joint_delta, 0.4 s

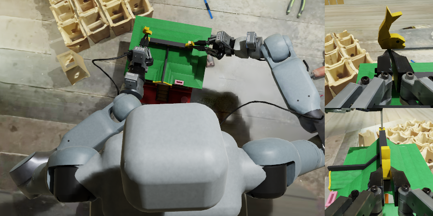R joints -49 43 1 85 30 2 -60, 448 -107 331, 20 91 -37, 98 -22 0, 10. L joints 64 -54 18 -116 -31 8 -41, 477 59 366, 94 -22 -25, -23 -97 1, 4. Camera 13 18 1544, 17 -1 -99, -3 -100 0

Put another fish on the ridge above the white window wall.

R500500500500500500500490 L510491496518512491509496
